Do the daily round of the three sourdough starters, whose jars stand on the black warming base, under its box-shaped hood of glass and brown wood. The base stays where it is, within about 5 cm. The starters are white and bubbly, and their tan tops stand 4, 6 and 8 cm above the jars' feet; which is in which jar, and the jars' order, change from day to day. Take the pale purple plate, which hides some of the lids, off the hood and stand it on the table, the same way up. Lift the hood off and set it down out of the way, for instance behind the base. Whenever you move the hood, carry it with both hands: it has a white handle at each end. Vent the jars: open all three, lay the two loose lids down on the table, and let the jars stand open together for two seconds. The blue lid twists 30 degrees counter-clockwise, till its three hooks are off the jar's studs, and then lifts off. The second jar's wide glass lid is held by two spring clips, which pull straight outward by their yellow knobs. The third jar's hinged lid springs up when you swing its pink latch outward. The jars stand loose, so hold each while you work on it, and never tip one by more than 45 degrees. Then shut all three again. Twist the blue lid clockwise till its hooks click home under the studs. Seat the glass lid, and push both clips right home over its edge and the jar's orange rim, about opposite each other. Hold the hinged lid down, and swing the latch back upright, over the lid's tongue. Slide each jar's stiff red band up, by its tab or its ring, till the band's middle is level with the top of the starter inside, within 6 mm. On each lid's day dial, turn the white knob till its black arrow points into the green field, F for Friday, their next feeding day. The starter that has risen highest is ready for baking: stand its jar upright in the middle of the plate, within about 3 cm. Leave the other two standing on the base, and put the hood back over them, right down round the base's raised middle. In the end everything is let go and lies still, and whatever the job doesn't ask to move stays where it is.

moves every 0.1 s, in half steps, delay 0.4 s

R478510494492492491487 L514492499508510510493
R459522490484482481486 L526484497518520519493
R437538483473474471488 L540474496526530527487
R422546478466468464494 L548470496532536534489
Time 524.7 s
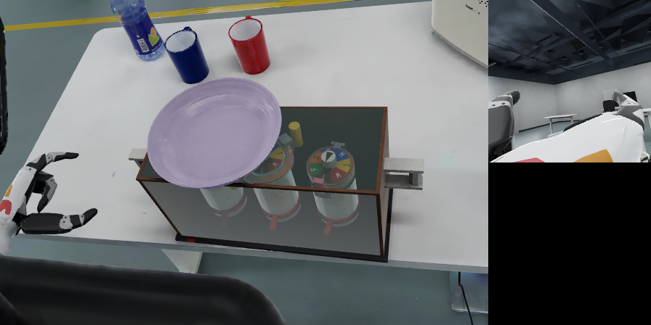C551 R585615357477447582593511534105e538636248 L396641359585540534474475593095e355626250

R413550475463464461491 L553464497535538538485
R413550475463464461493 L554462497535538540489
R413550475463464461491 L556460496537540539485
R411548476463462461493 L556460496537542539489
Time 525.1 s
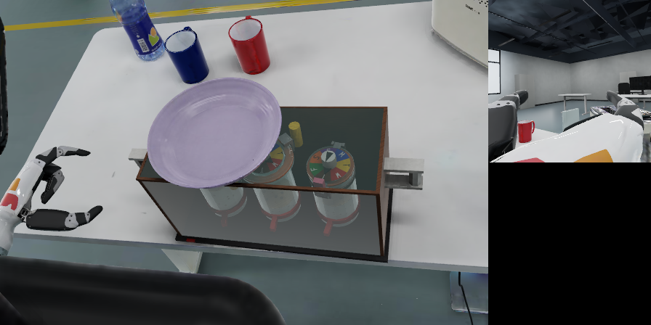C551 R572621354454468583587501549087e542631241 L404637358582551526499456590079e351625255

R411548476463462461491 L554460497537542539485
R413548475465462460494 L556458496537542539489
R420542478468466464493 L553460497536538535487
R426536481473470467495 L547460498533534532491
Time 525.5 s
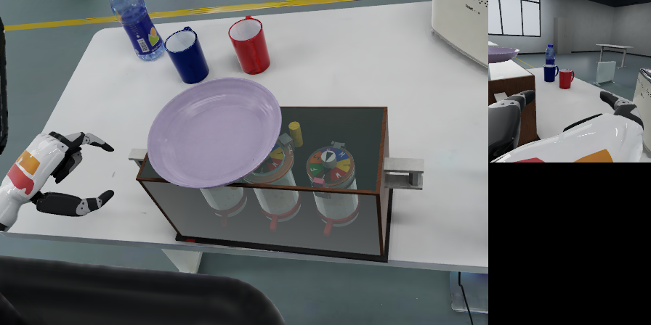C551 R553632349429506570570494571072e549622233 L416630356571568519538441571056e344623268

R442524488481476476495 L535470499526526525493e476452572
R457518491484482481500 L527474500521520520500e478448560
R479508496492490490500 L509484504513510512500
R494500499 L503490503507502503500
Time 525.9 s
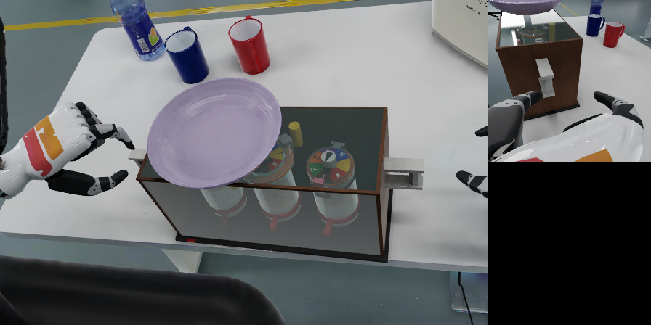C551 R537641345421541546549497587059e556614232 L426624355557580518569441542034e339618283

hold
hold
hold
hold
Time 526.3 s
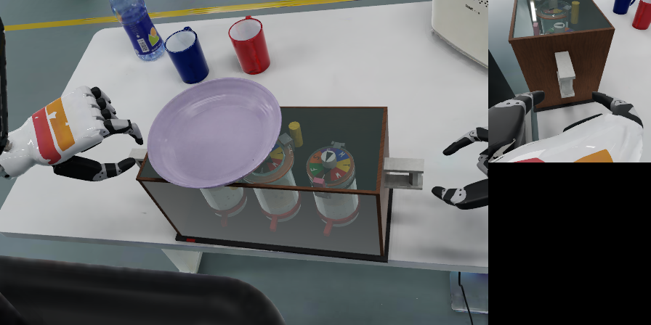C551 R531643344421550536542500591055e558611235 L430621355552583521577444531030e337613291

L508510500
L517522503
L522524506
L522522508e502496520
L518520508e499488523
L509516512
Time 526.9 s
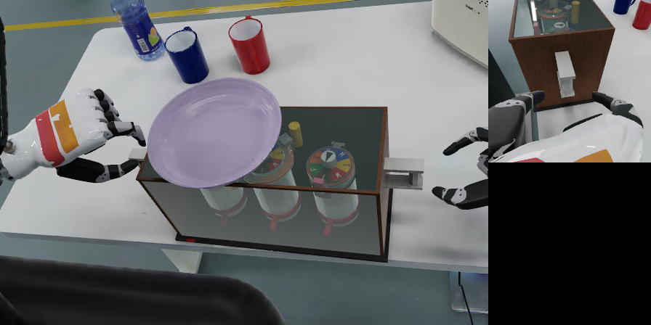C551 R531643344421550536542500591055e558611235 L431624355551583521578445530030e337613292

L506510507500500502473
L505500503500500500473
hold
hold
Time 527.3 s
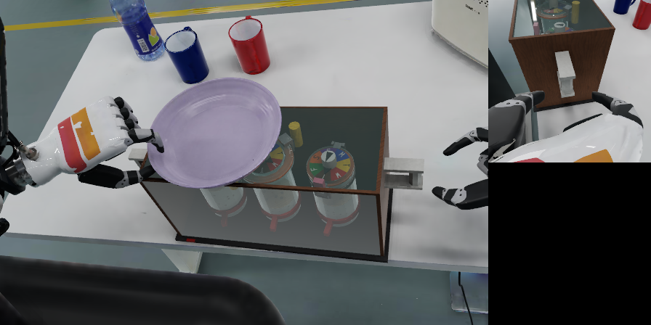C551 R531643344421550536542500591055e558611235 L435629356551583521577444530030e338614294

hold
hold
hold
hold
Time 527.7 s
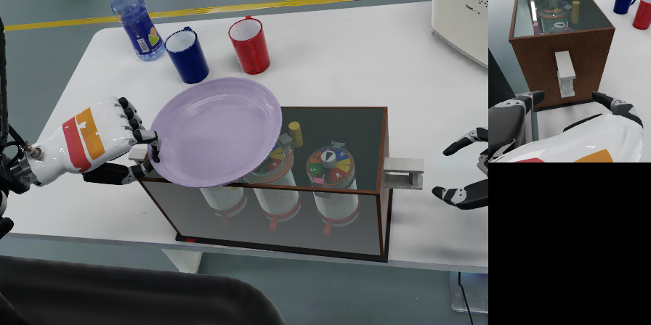C551 R531643344421550536542500591055e558611235 L436629356552583521577444530003e339614295

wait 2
L496478501
L494456501
L468460515502484500500
L444474526502470502500
L416498530498458502500e466452444
L400508538498450500500e468452435
L394526539497448503500
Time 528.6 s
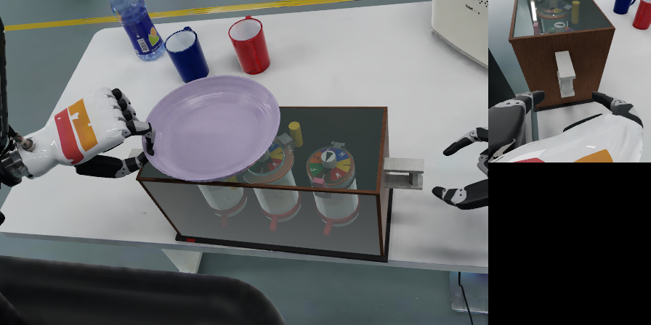C551 R531643344421550536542500591055e558611235 L433622358551582524575443534003e337611293

L396536538497448503500
L402548537498448500500
L408554538500448498500
L413562541499454496500
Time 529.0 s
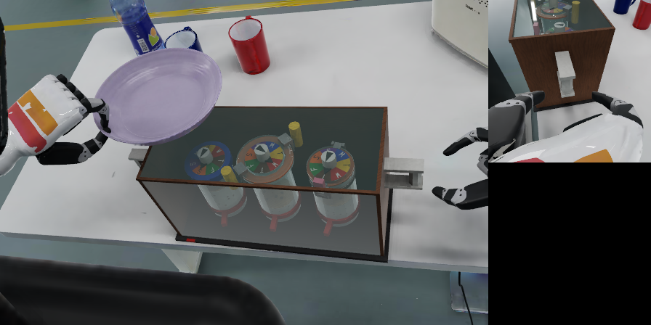C551 R531643344421550536542500591055e558611235 L413621368539582541559443558003e332606284

L417566544499460496500e512526499
L420570546499466496500e509518512
L421562550502474500500
L424568549502478500500
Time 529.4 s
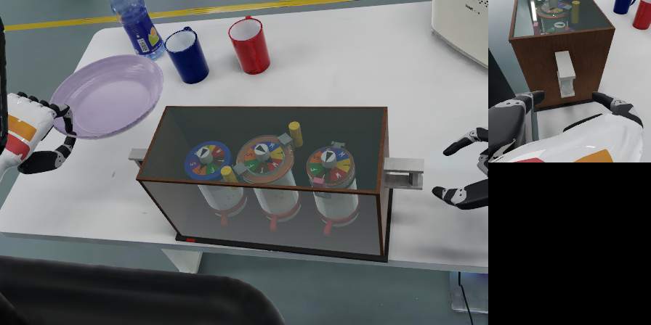C551 R531643344421550536542500591055e558611235 L393632377521582552534444575003e333609277

L426572548502482500500
L428574548502484498500e514520538
L428574548502484498500e516518548
L438562544504486501500
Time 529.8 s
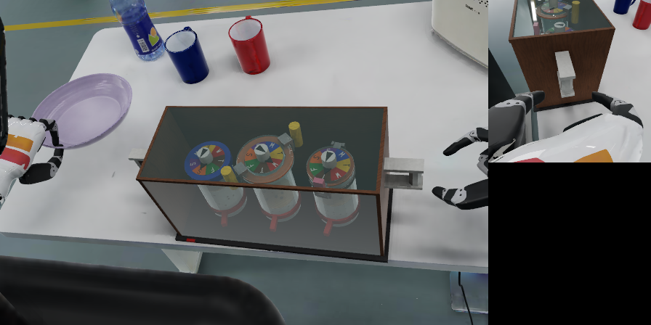C551 R531643344421550536542500591055e558611235 L376648386510583555518444581003e336614279

L460564533504490499500
L485558517
L500546508e520516526
L505532503e511506522
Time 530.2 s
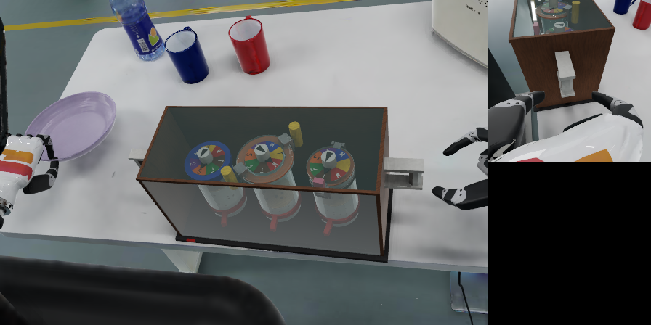C551 R531643344421550536542500591055e558611235 L362664394504583556509444582003e341620285

L497520505
L498514500
L502510498
L502506498
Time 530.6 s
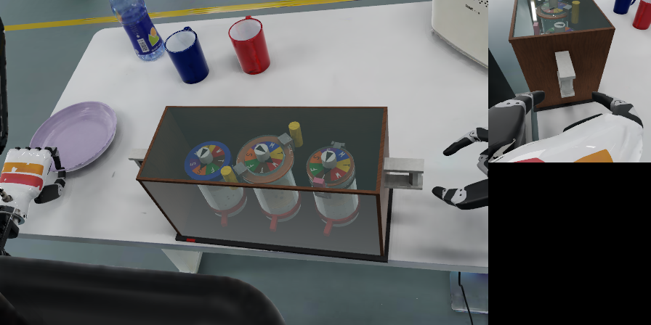C551 R531643344421550536542500591055e558611235 L360675396504582557507443582003e345625290

L502506498
L501506496
L499506496
L499506496
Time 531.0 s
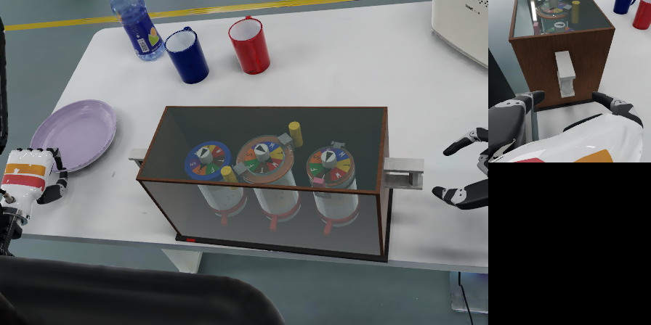C551 R531643344421550536542500591055e558611235 L360676397504582558506442581003e346625291

L500506498
L500502500500500500525
L500498500500500500525
L500496502500500500513
L499492504
L496470489
L497450474
L513440465496504489506
L534440460487506476506e453442471
